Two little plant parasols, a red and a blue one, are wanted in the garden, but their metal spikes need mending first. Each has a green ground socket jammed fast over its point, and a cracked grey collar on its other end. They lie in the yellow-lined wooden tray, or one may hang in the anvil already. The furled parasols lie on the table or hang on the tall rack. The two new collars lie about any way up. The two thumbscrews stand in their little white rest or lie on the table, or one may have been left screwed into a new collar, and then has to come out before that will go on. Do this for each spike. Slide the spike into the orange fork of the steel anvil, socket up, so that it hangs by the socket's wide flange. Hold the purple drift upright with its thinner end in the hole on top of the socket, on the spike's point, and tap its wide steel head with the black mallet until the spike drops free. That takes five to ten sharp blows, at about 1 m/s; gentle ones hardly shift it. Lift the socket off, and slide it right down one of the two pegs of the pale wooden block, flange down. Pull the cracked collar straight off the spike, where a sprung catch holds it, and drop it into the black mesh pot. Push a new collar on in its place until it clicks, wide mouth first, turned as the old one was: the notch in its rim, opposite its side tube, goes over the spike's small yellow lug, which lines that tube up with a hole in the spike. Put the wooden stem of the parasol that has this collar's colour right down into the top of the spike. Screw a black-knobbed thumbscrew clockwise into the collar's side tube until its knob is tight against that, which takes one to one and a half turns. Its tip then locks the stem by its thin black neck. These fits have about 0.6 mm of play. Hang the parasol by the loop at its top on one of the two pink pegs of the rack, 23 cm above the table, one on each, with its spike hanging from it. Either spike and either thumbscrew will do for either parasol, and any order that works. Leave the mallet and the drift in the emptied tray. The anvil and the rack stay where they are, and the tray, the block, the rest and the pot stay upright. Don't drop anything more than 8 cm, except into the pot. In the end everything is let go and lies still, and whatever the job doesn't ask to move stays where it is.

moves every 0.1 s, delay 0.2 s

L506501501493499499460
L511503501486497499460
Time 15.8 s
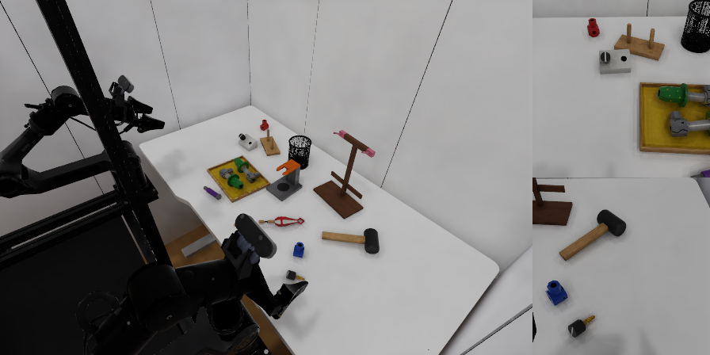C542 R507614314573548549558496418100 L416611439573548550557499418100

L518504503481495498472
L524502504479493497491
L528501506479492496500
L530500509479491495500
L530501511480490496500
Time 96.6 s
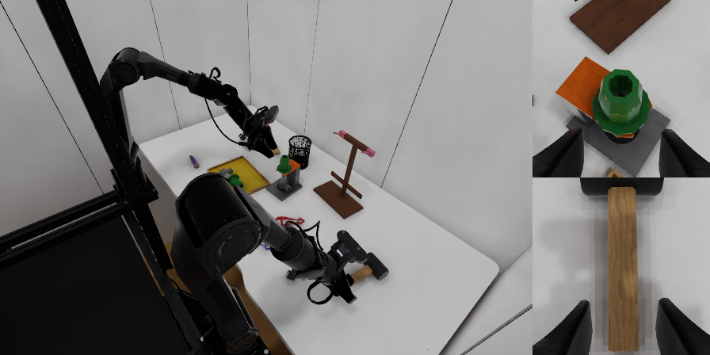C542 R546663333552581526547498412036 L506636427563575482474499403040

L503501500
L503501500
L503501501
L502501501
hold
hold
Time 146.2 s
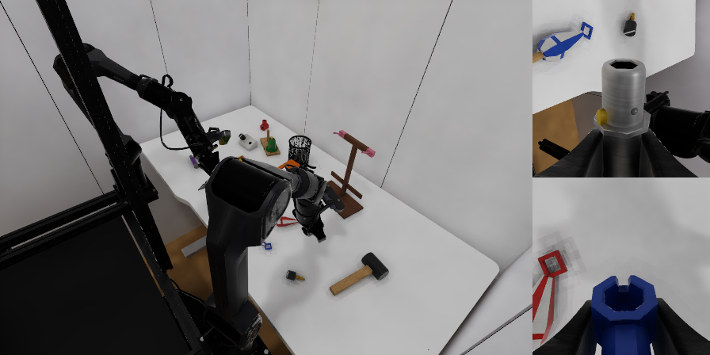C542 R529659369515595526545517412030 L470627384552560439528421445018

R509482514505482484490 L505498501
R509481515505482484490 L505498501
R508480515505482484490 L504498500
R507480515505482484490 L502499500
R506479515505483484490
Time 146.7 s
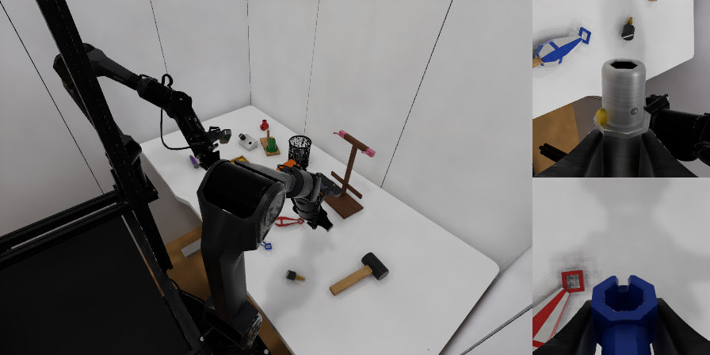C542 R532655374524591535565511425030 L471626384553560440527421445018

R505479515505483483490
R504478515505483483490
R504478515504482483490
R503477516504482483490
R501477516504482483490
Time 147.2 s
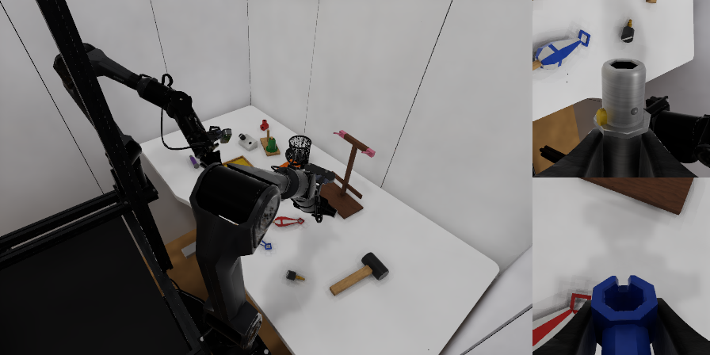C542 R534649379533582546583498445030 L471626384553560440527421444018

R500477516505483483490
R499477516505483483490
R499478515504484484490
R498479513504486486490
R498481511504488488490
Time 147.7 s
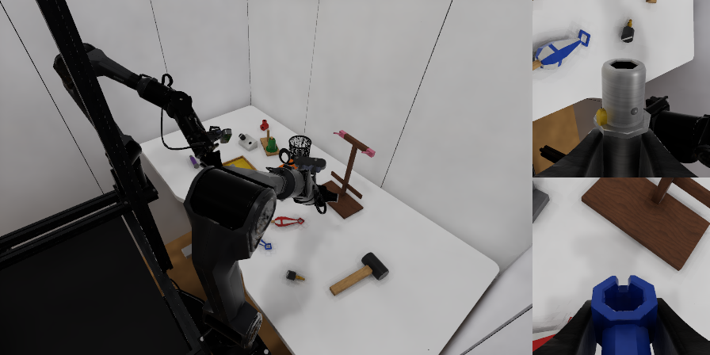C542 R534643385536574557592481466030 L471626384553560440527421444018

R499485508503492492490
R499486507503493493490
R499486507503493493490
R498485509504493492490
R497485509504492492490
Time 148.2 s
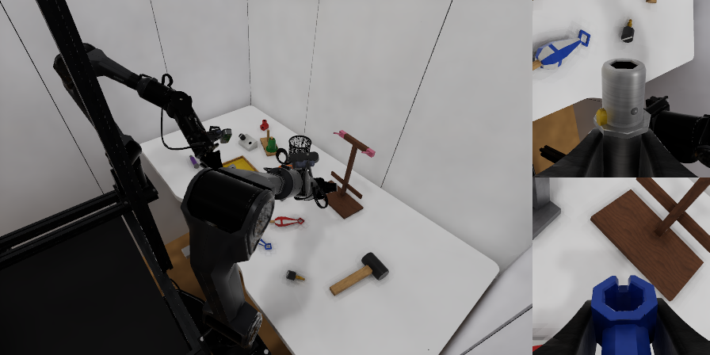C542 R533640387537569562593471478030 L471626384553560440527421444018

R498486508504494494490
R499488505503496495490
R500489504503498497490
R501490503503499498490
R501491503503499498490
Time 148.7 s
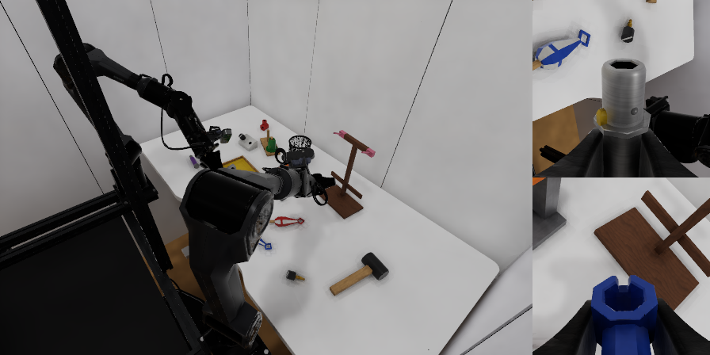C542 R532637389536566566592465485030 L471626384553560440527421444018

R501491503503499498490
R501491503503499498490
R501493502
R501495501
R501497501
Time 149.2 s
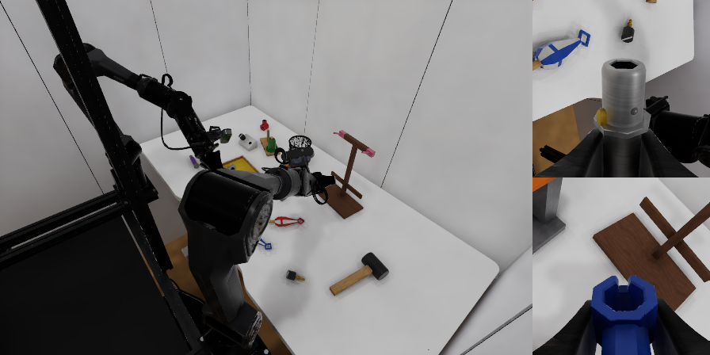C542 R532636390536564567592463485030 L471626384553560440527421444018

hold
hold
R498495504501495495490
R495490508502490491490
R492487511502486487490
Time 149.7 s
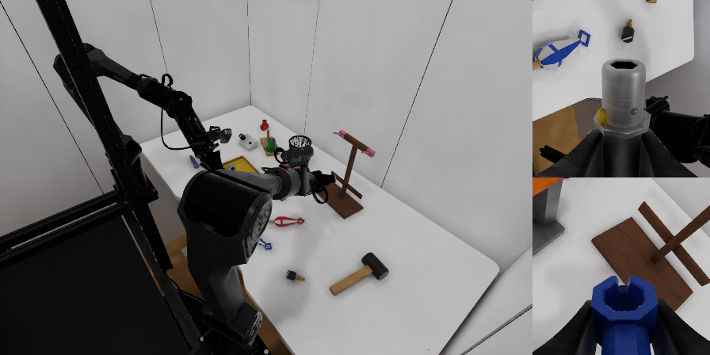C542 R532635390536563568592462486030 L471626384553560440527421444018

R489487511502484485490
R487489511501483485490
R486489511501484485490
R486490510501484485490
R485490510501484485490
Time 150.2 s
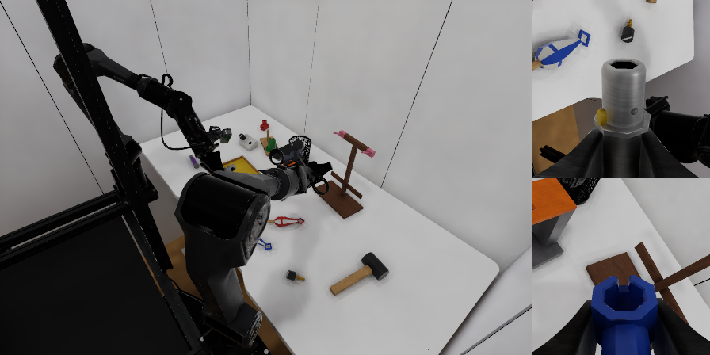C542 R530630395534554577584446501030 L471626384553560440527421444018

R484491509501484484490
R483492509501484484490
R483493509502484484490
R483494509502484485490
R481495508502484485490
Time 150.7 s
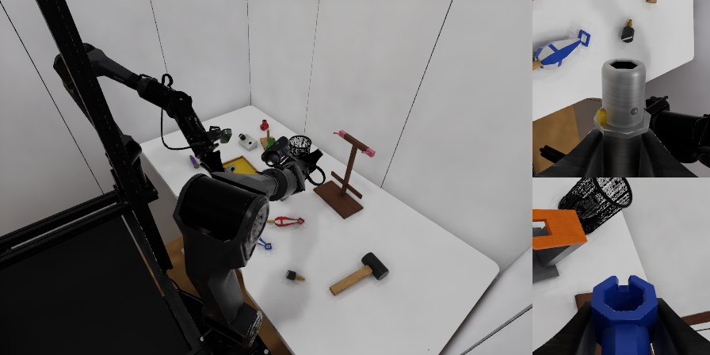C542 R525625399526545585569429516030 L471626384553560440527421444018

R480496508501484485490
R480498507501484485490
R480498507501484484490
R479500506502484484490
R478501506502484485490
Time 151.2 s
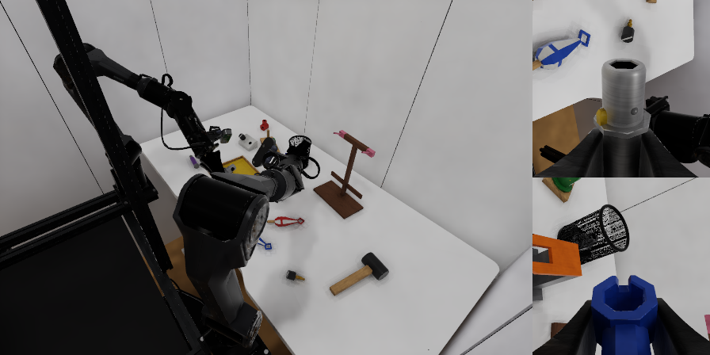C542 R518620403516537592547416526030 L471626384553560440527421444018

R478503505502485486490
R478503505502485486490
R478505504502484485490
R478505503502484486490
R478506502502485486490
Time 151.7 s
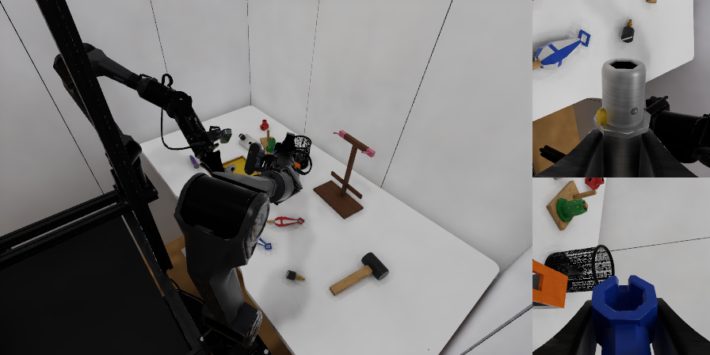C542 R510618405503530595521406528030 L471626384553560440527421444018

R480506501502485486490
R480507501502485486490
R479507500503485486490
R480507500504485486490
R481506499504485486490
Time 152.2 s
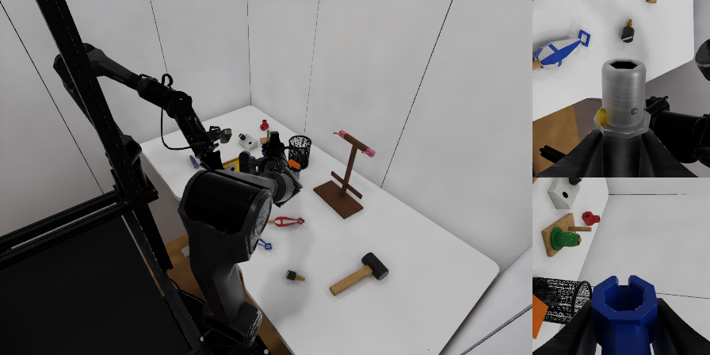C542 R502617407488525596495403525030 L471626384553560440527421444018

R481507498504485486490
R482507497504485486490
R484507496504485486490
R485507495505485486490
R486506495505486486490
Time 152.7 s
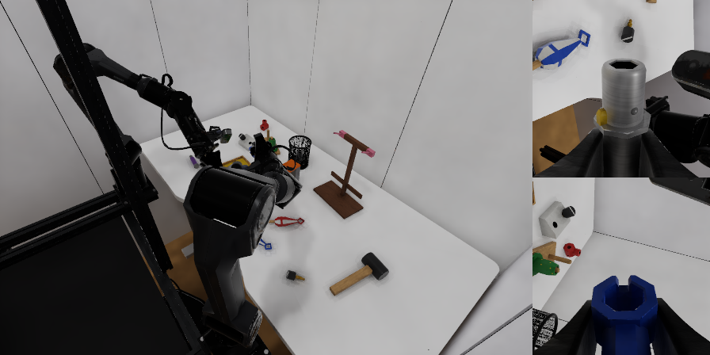C542 R493617406471521593470405513030 L471626384553560440527421444018

R487505495506486486490
R488505494505488489490
R490504494503491492490
R492504495502494494490
R494505495501496496490
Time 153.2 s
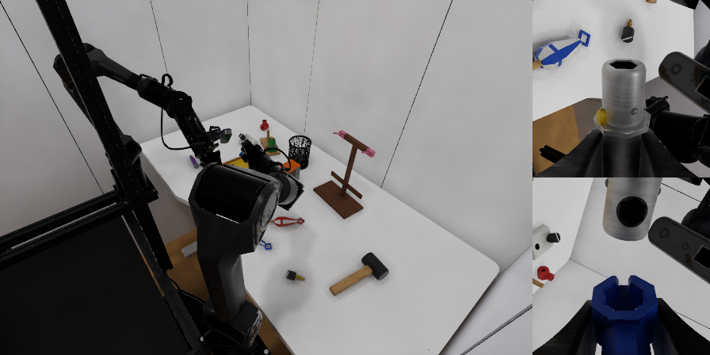C542 R486617403457520588452412497030 L471626384553560440527421444018

R494505495501497497490
R493505494500497497490
R492505493500497497490
R493505494500497497490
R495505496
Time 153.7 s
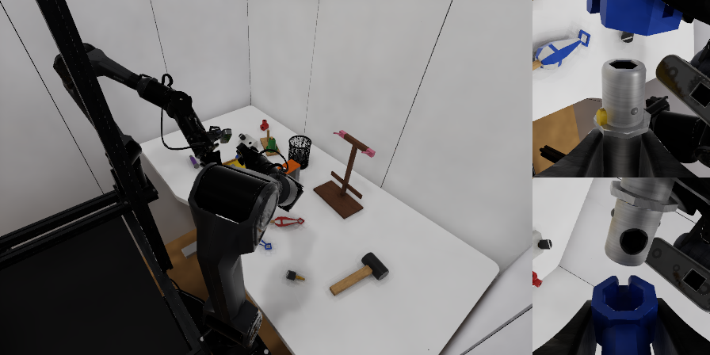C542 R484618401453520586447415491030 L471626384553560440527421444018

R496504497
R497504498
R498504498
R498504499
R498504499
R498503499
R499503499
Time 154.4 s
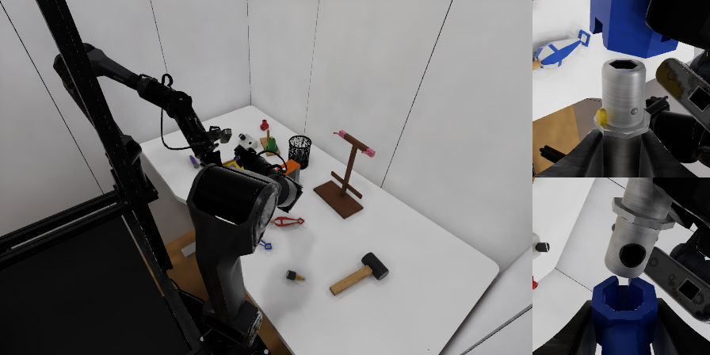C542 R482618400452521585446417490030 L471626384553560440527421444018

hold
hold
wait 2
R498501499499502501490
R496501498499504502490
R496501498499504502490
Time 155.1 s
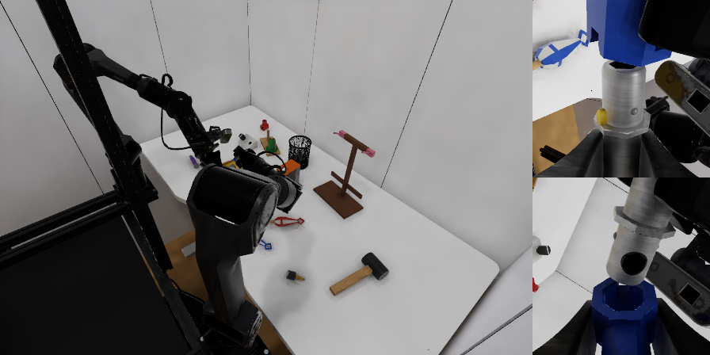C542 R482619400451521585446417490030 L471626384553560440527421444018

R498500499500503501490
R500500499
R500500498
R501502498
R502503498
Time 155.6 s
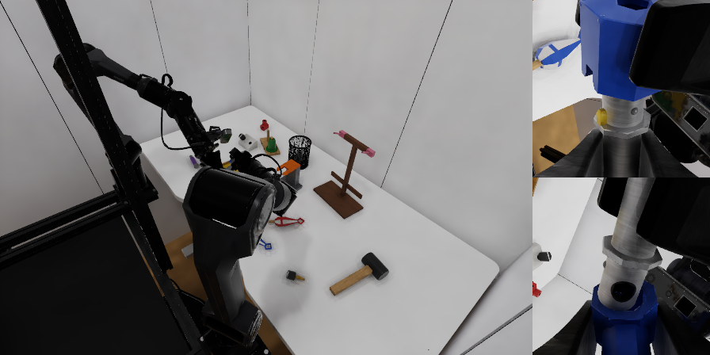C542 R479619399452521585448415492030 L471626384553560440527421444018

R503504498
R503505498
R502505498497505504490
R501504498494507508490
R501503498492510512490
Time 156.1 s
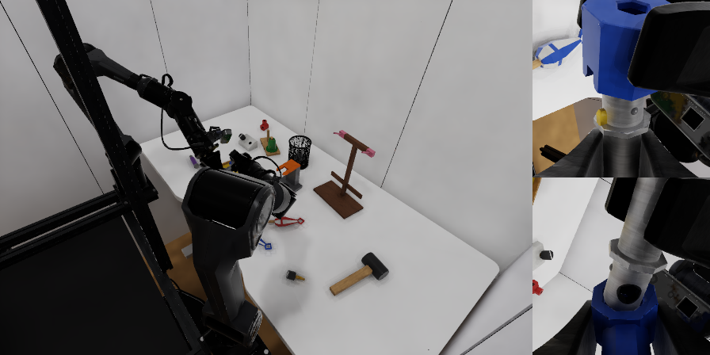C542 R480620398453521586447416492030 L471626384553560440527421444018

R501503499491511513490
R501504498491511514490
R500503498491511514490
R498502497494507509490
R497502496497504505490
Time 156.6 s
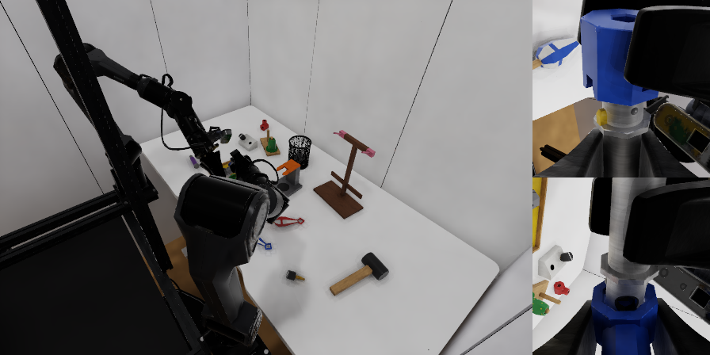C542 R479622397460523589461408506030 L471626384553560440527422444018

R498501497499502502490
R497501497
R496501497
R494502495
R493502495
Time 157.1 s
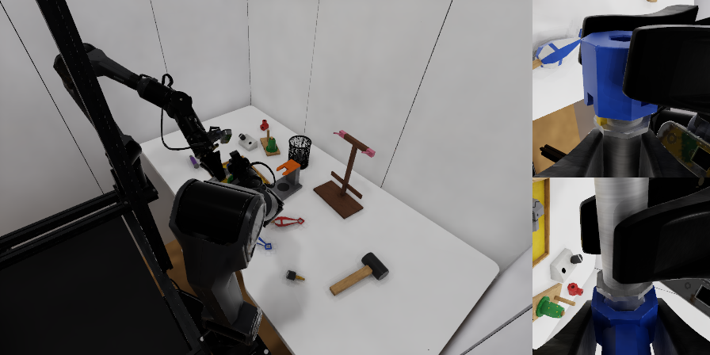C542 R478622395463524590468406512030 L471626384553560440527422444018

R492503494
R492504494499500500490
R492504494
R491504494
R489505493498500500490
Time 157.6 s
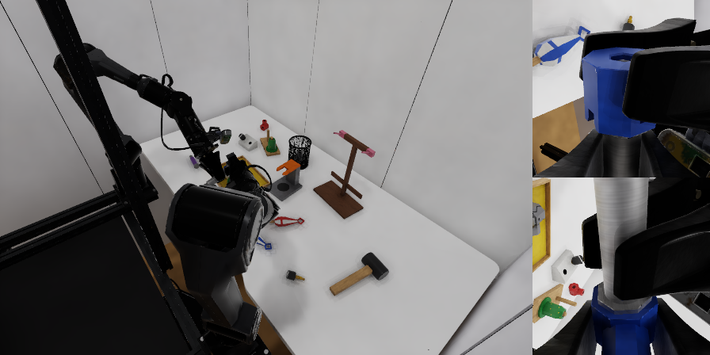C542 R477623394464523590468406512030 L471626383552560440527421444018

R488506492 L502500502
R487507491 L503500503
R485507491498498500490 L504499503
R484508490497497500490 L504499504
R483508489497497501490 L506499505
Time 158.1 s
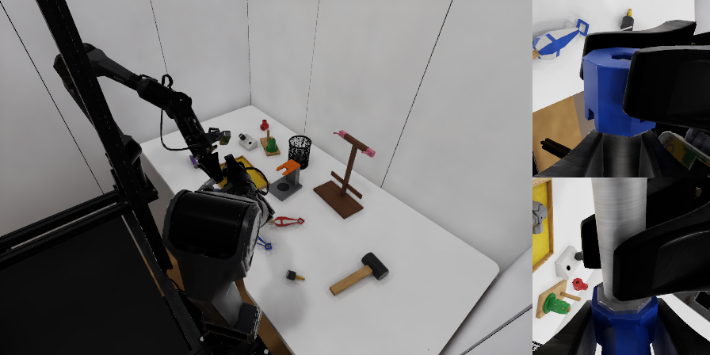C542 R476623393467524592470406514030 L469626382550561438526421444018

R482508489498496501490 L507498506500497499490
R481509489498496501490 L508498507501496498490
R482509489498496500490 L510498508501496498490
R486507492498495499490 L511497509501495497490
R489505495498494498490 L512497510501495497490
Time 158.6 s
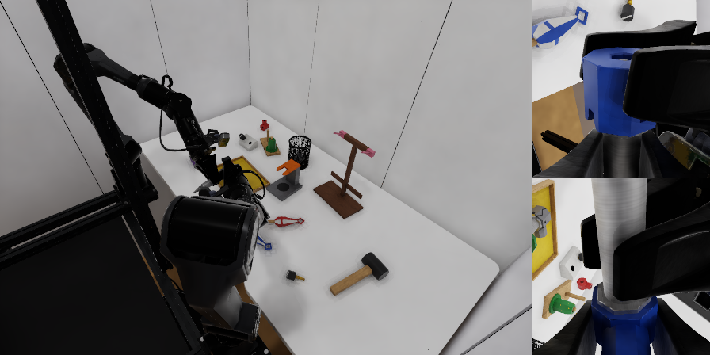C542 R474624391469524592472405515030 L468627381548561437526421444018

R492504497499494498490 L513497511501494497490
R494503499499495498490 L513497511501494497490
R496503500499495499490 L513497511501494497490
R497502502499496499490 L512497511501494497490
R499501503499496499490 L511497510501494498490
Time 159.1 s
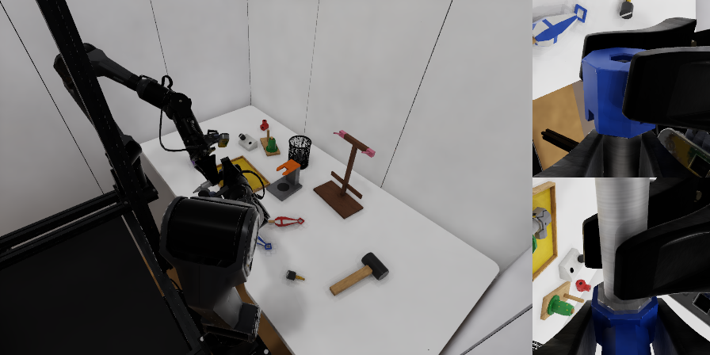C542 R474624391468524592470406514030 L468627381547561436525421444018

R499501503499496500490 L509498508501495498490
R500501503500496500490 L508498507501496499490
R500500503500497500490 L506499506500497500490
R501500503500497500490 L504499504
R501501504 L502500502
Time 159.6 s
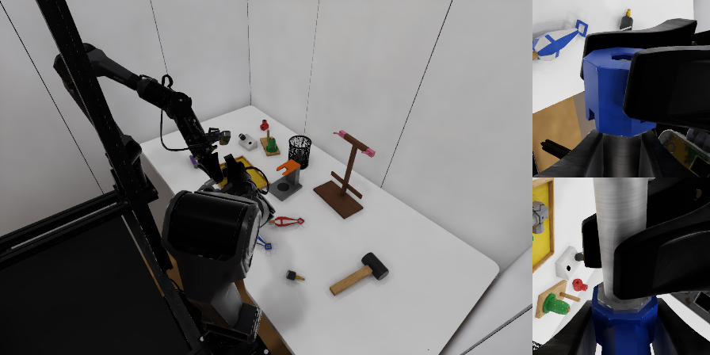C542 R476623393467524591468406513030 L470626382551560439525421443018

R501501503
R500502502
R499502501 L499501499
R498502500 L498502499
R498502500 L498502499
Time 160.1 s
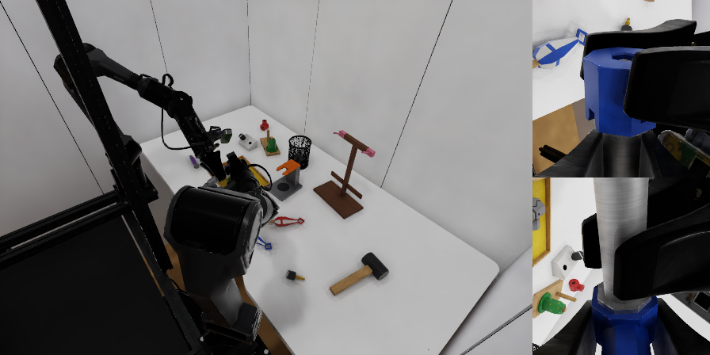C542 R477622394465524591467406512030 L471626384553560440526421444018

R498502500 L498501499
R498502500 L498501499
R498501500 L498501499
L498501499
L498501499
L498501499
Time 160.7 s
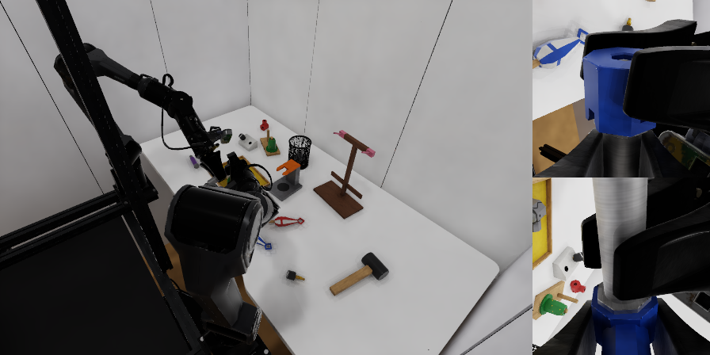C542 R477623394465524590468406513030 L471626384553560440526421444018

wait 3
R500500500500499500524
R500500500500499500524
R500500500500500500519
R504499502 L496500494
R503498502 L496500494
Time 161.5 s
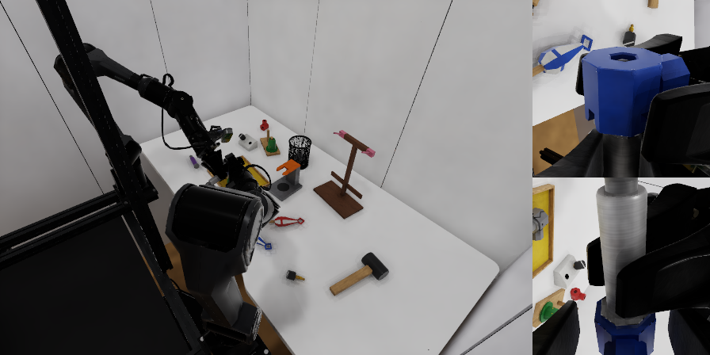C542 R476623394462525589467406512051 L472626385554560441527421444018

R503498501 L497500495
R503499501 L497500495
R506497496 L491502496499502501490
R509496491500502500500 L485503498498503502490
R513496482498503501500 L480505499497503504490
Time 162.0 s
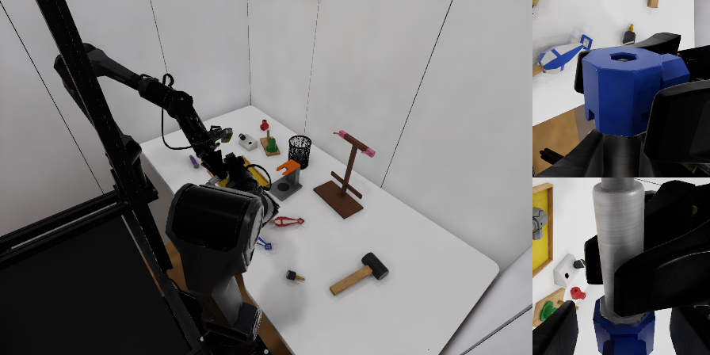C542 R476623394463525589468406512052 L472626385554560441527422444018

R514498474497504501500 L479505499496502504490
R514509485492508502500 L479506501496501505490
R514519500487511503500 L480505502496500505490
R519527509484516503500 L483504503497500504490
R521529512483518503500 L485503503497499504490
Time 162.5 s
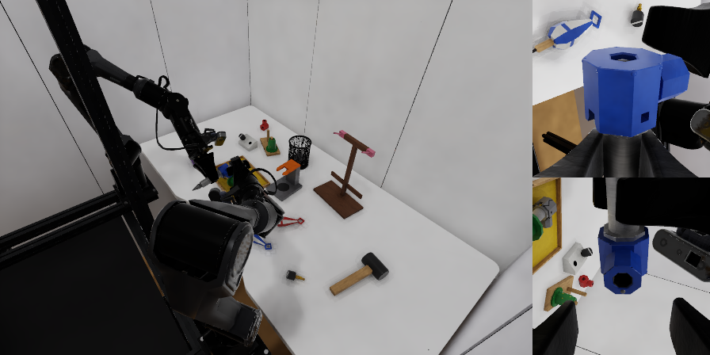C542 R480622388466526591469406516052 L466628385550561438529421445018

R523527512484518503500 L487503505497498504490
R523525510484518502500 L487502507497497504490
R523524507484518502500 L489500510497496504490
R523523504484518502500 L491499511498495503490
R522522501485518502500 L493496512499495501490
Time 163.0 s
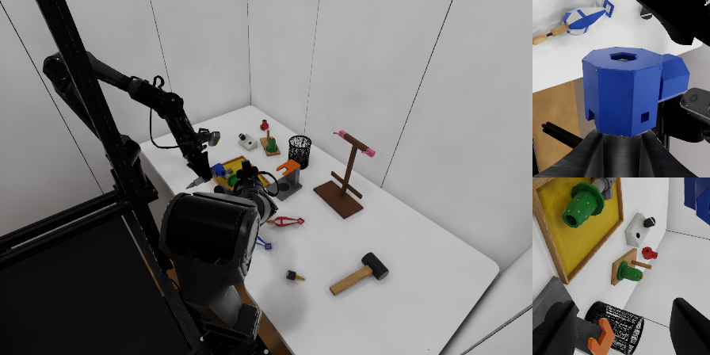C542 R488634391486547587480413544052 L461629387549561438534421449018

R521521499485517502500 L495495513500495500490
R520520496485517502500 L497493513501496499490
R519519494485517503500 L498492513501496498490
R516518492484518503500 L498489512502497497490
R514516490484518504500 L499487511502498497490
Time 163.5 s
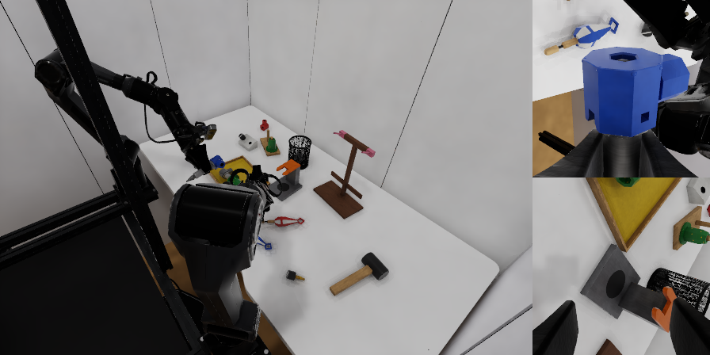C542 R496643391504565576494424565052 L460627393555560442536420452018

R510514488484517504500 L499487509502499497490
R507514487484517505500 L499487508502499497490
R502513486484515505500 L499488507
R499511486484515505500 L499489506501499499490
R496510486484515505500 L498489505501499499490
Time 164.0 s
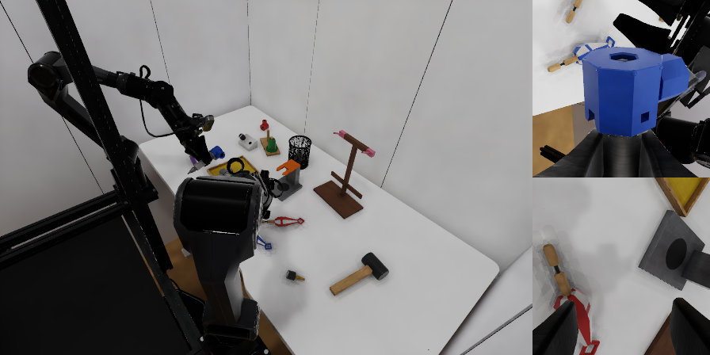C542 R499650386515580558516440578052 L460623397559559446534420450018

R493510486484516506500 L498490505
R491510486483515506500 L499489505501499500490
R489509486482515506500 L499488506502499501490
R488509487481514505500 L499491504
R487509487481514505500 L498495503
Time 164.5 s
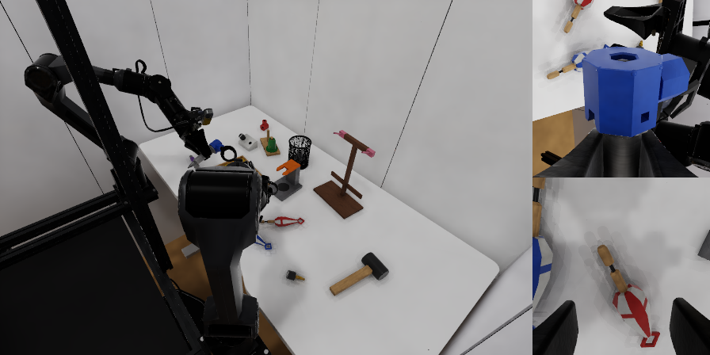C542 R496655381518592536536460584052 L460619399561559447533421449018

R492506490487510503500 L498498501
R493505490488509502500 L498498501
R493504491488508502500 L499498501
R493503492488508501500 L499498501
R495502492490506501500 L499498500
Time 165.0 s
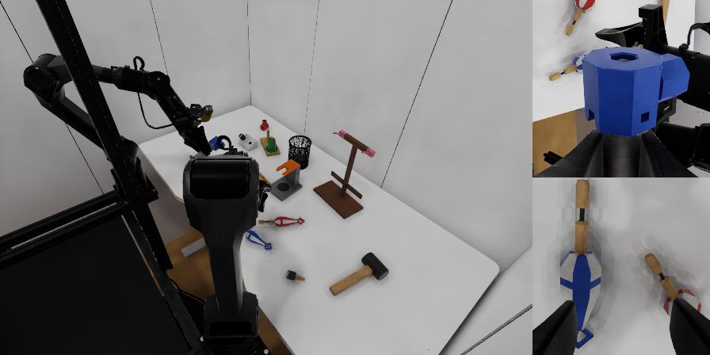C542 R492658377515598514551480584052 L460617400561560448534421448018

R496502493491506501500
R496502493490506501500
R495502492489506501500
R495501492489505500500
R497500494493504500500
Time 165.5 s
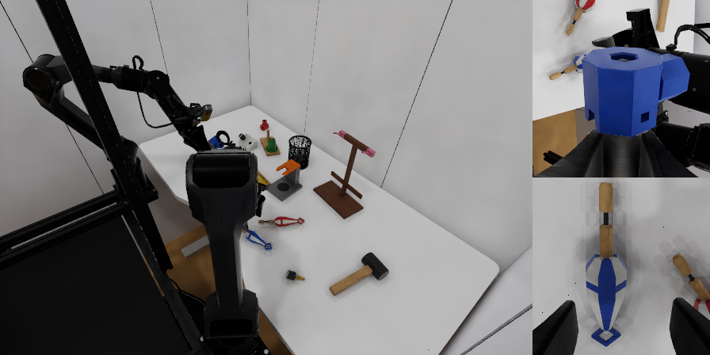C542 R489659375514599502557490582052 L460617400561560449534421448018

R499499496496502499500
R500498498
R501498498
R501498498
R501498498
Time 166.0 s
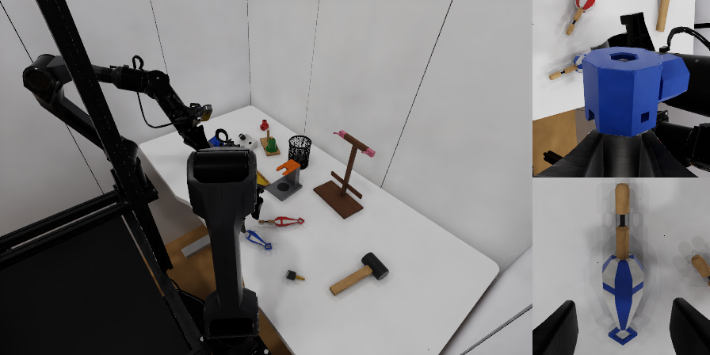C542 R488660374513599494560497580052 L460617400561560449534421448018

R501499499
hold
hold
hold
hold
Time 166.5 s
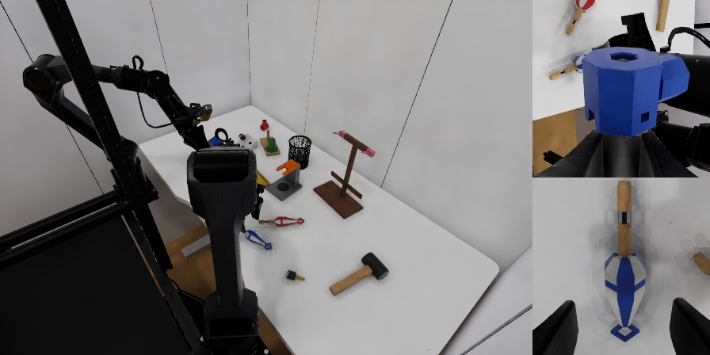C542 R488660373513599492561498579052 L460617400561560449534421448018

R502506500
R504513499
R505521499
R506525498
R507525498
R506521499
R506517499
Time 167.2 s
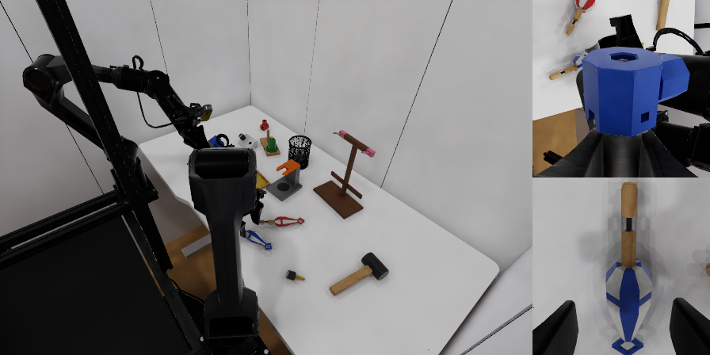C542 R488665372514599491560499580052 L460617400561560449534421448018

R505515499
R505513498
R504512498
R504512498
R505512498
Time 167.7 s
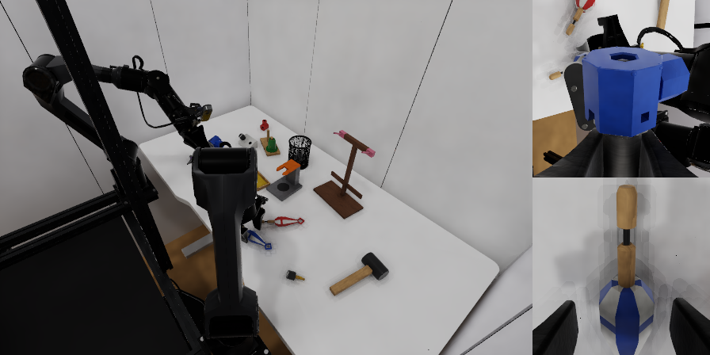C542 R489671372514599491560499580052 L460617400561560449534421448018

R504510498
R504506498
R503504498
R503503497
R503503498
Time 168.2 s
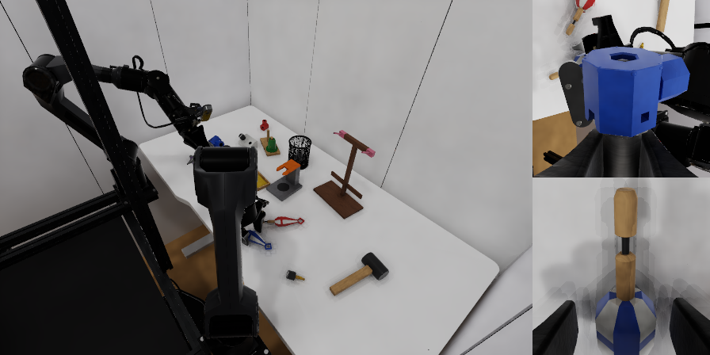C542 R489673372514599491561499580052 L460617400561560449534421448018

R503503498
R503502499
R502502499
hold
hold
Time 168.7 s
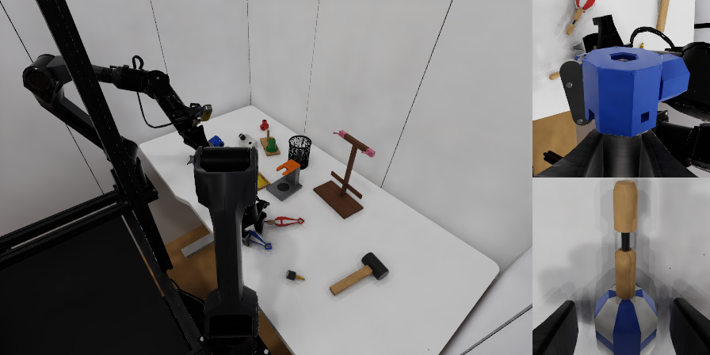C542 R490674372514599491561498579052 L460617400561560449534421448018

hold
hold
R500500500499500500460
R500500500499500500460
R500500500499500500463
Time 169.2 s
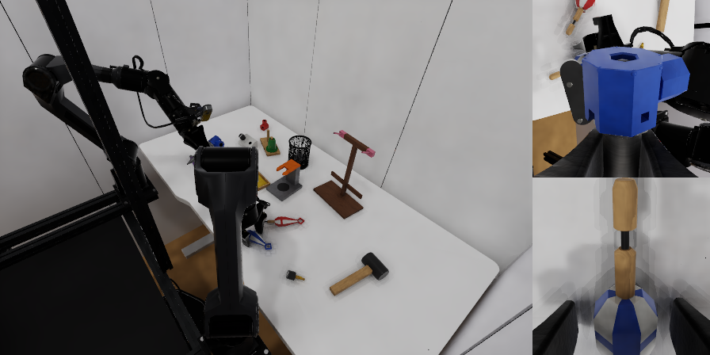C542 R490674372514599492561498579045 L460617400561560449534421448018

R500499501500500500472
R500499501500500500472
R500499501500500500472
R499493501 L503498499502502498490
R499486501 L506496498505503496490
R504473503503498499490 L507495498506504495490
R508461505507496499490 L507495499506504495490
